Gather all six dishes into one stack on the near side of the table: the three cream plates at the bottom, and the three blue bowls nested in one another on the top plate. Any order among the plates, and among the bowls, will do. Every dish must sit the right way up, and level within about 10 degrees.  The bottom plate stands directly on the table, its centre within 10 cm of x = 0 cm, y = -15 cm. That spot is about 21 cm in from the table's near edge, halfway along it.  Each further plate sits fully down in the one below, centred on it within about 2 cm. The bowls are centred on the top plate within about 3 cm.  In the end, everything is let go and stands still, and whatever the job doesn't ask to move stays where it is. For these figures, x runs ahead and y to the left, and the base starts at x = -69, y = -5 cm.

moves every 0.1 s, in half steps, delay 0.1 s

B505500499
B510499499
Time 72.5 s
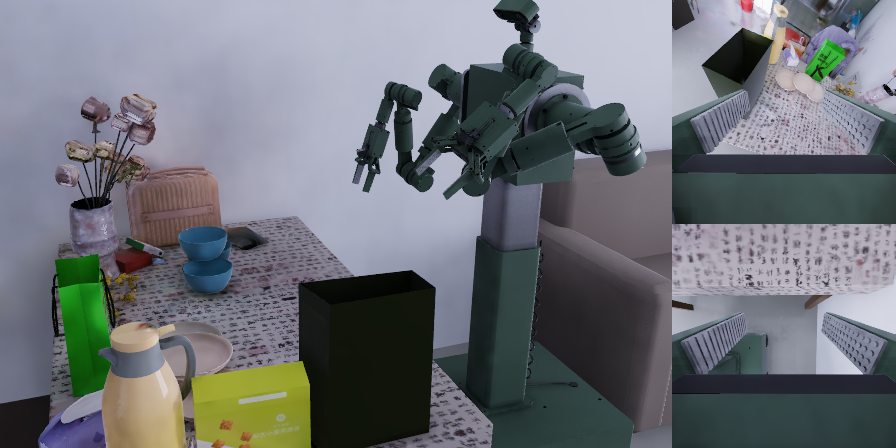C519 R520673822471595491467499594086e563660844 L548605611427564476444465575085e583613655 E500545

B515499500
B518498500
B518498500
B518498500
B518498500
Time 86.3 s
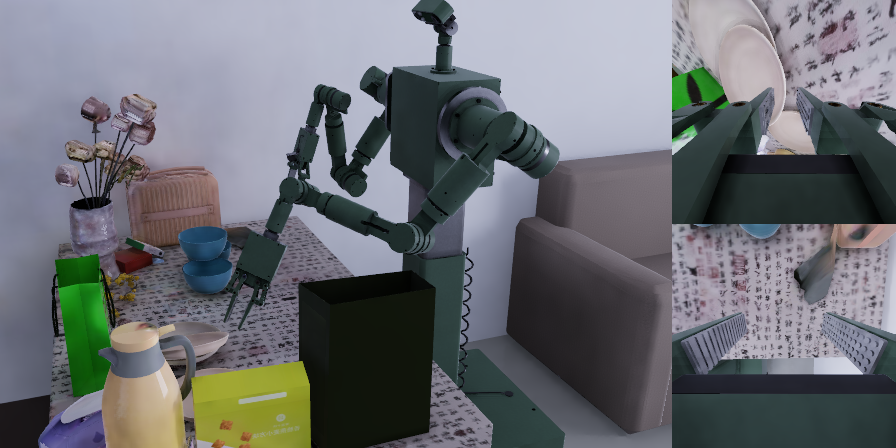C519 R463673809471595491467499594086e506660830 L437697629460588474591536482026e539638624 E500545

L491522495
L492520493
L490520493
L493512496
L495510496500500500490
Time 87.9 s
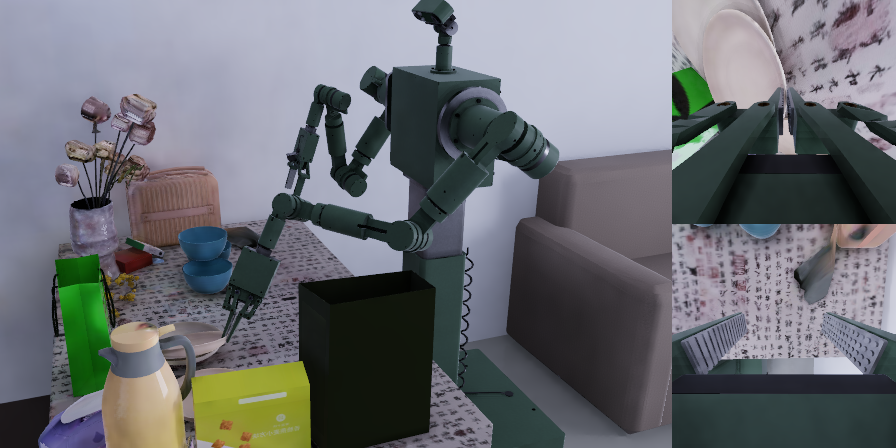C519 R463673809471595491467499595086e506660830 L432703627458588479590539483004e540639622 E500545

L501462496531498516496
L503454497531500514496
L501472498517500507496
L501496496
hold
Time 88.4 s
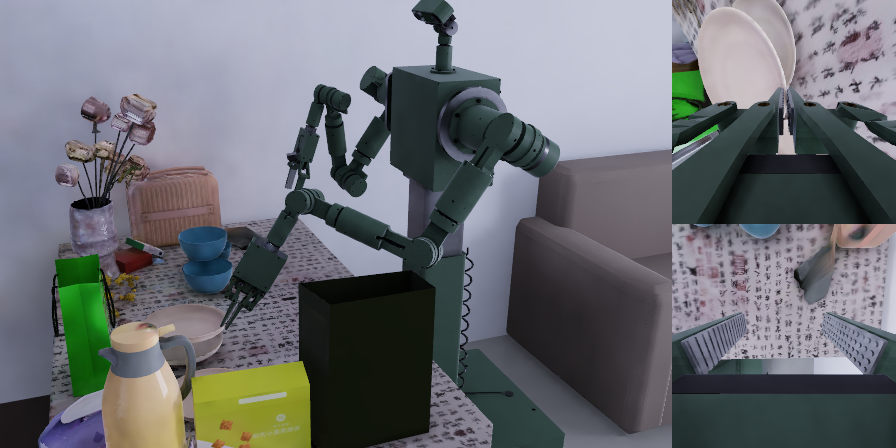C519 R463673809471595491467499594086e506660830 L433695627449586495586550493004e547645614 E500545

hold
hold
L510506526498512499496e509508497
L544524598496540499496e526522490
L598548679499572497496e548538482
L661562730502594492496e563546480
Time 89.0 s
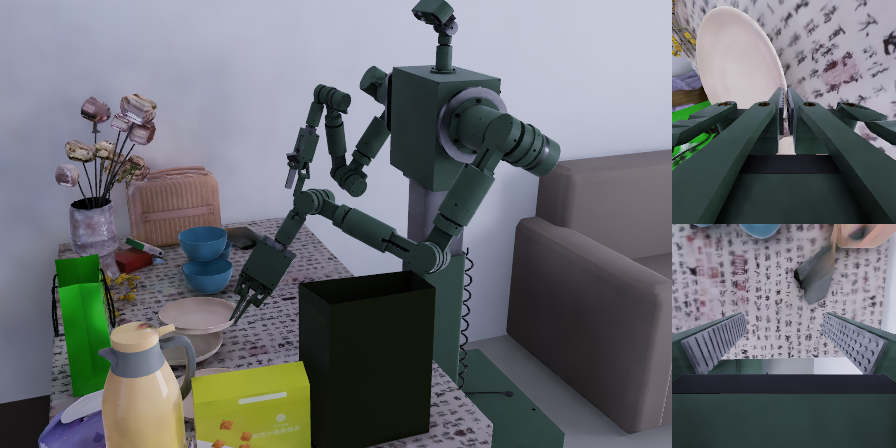C519 R463673809471595491467499594086e506660830 L444700649451586511580549465004e552648613 E500545

L711558738507596490496e564542483
L713540699511582491496e559534485
L649522619508552494496e538520491
L556508541503518497496e516508497
L509500505
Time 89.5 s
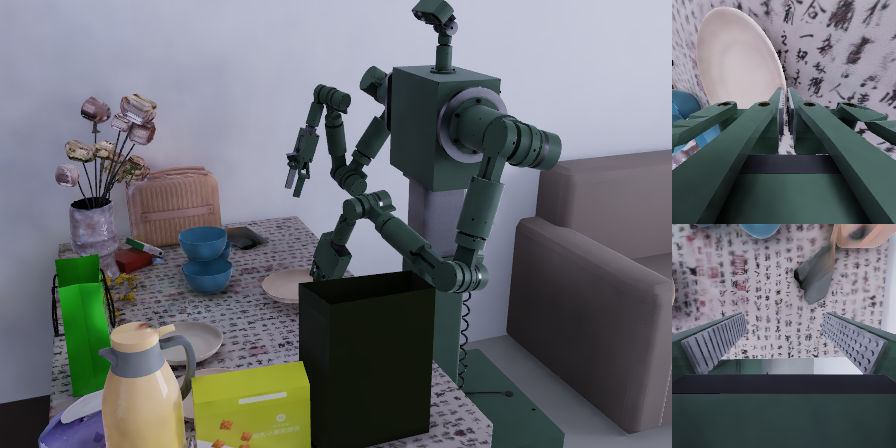C519 R463673809471595491467499594086e506660830 L486709692473587541549549428004e564656609 E500545

hold
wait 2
L500508500
L500516500
L500520500e523522535
L500522500e528526543
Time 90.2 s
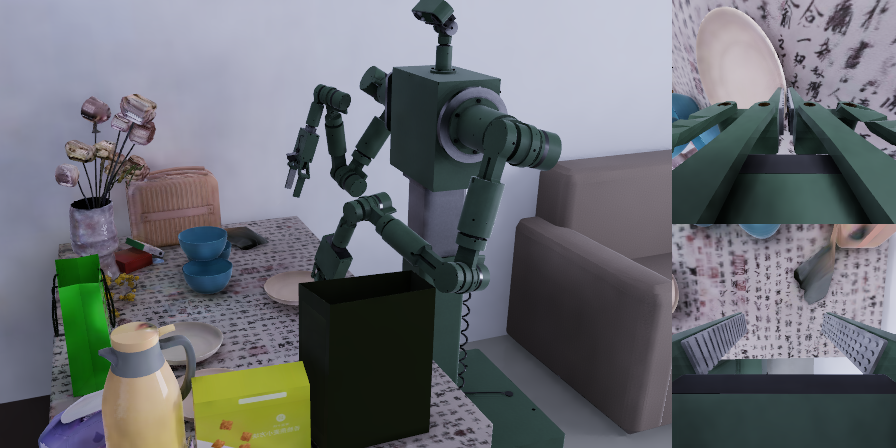C519 R463673809471595491467499594086e506660830 L485712691472587540548549427004e565657611 E500545

L503516505
L502510501
L502506501498500499514e509508518
L500502500498500499513e507506519
L501498503502500501512
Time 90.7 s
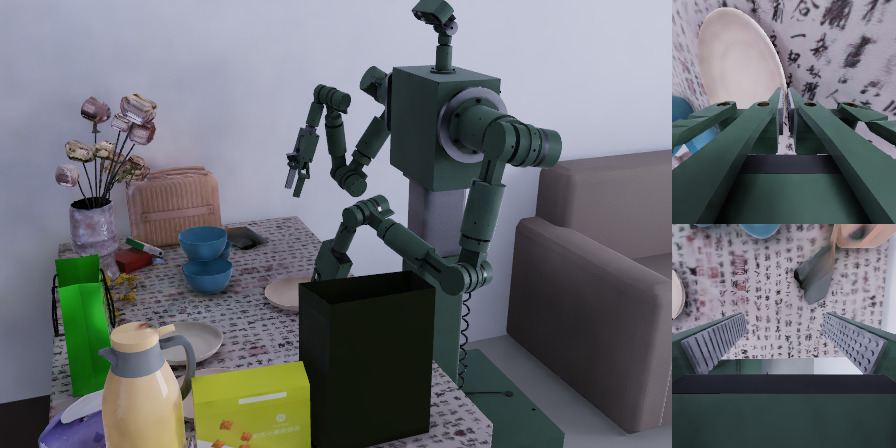C519 R463673809471595491467499594086e506660830 L486715692473588540549548427012e569661616 E500545

hold
hold
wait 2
L506478489500500500506
L513454479500500500506
L503436465500486500514
